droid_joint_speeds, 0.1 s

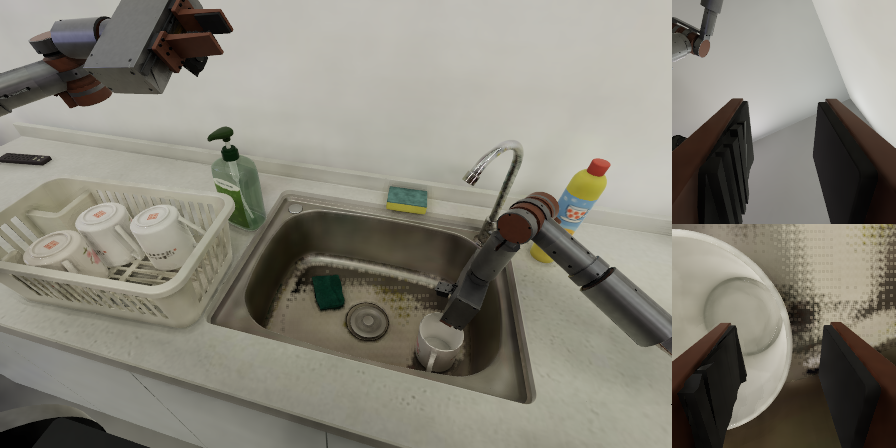R joints -37 76 45 -77 49 101 -18, 591 -127 -92, 3 13 -99, 95 -31 -1, 34. L joints -11 20 -1 -97 -7 -55 113, 526 268 448, -9 -99 10, 87 -3 50, 25. Torso joints 436. Base. Head 15 42. Camera 148 22 536, 71 19 -68, 25 -97 0

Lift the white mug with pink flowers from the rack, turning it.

[0.23, 0.00, 0.13, -0.14, 0.12, 0.24, 0.09, 0.51, 0.00, 0.00, 0.00, 0.00, 0.00, 0.00, 0.00, 0.69, 0.000, 0.000, 0.000, 0.00, 0.00, 0.00]
